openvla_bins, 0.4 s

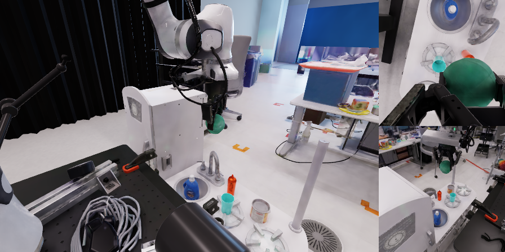R 86 -7 650, 3 89 45, 52 -39 76, 55. Camera 619, 0 -90 -43

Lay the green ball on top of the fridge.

79 63 159 128 128 128 45
